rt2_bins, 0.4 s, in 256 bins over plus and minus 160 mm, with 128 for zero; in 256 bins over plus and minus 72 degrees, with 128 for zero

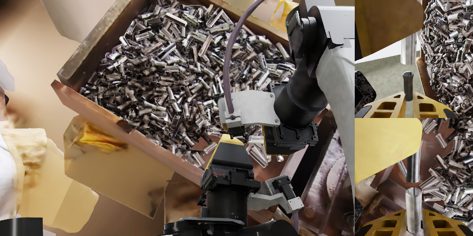R 334 -115 132, -18 12 -98, 94 31 -14, 14. L 306 -52 144, 97 20 -16, -19 14 -97, 5. Camera 108 -28 702, 36 10 -93, 27 -96 0

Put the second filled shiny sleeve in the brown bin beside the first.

0 128 128 129 128 128 128 255 129 124 127 128 128 128 255
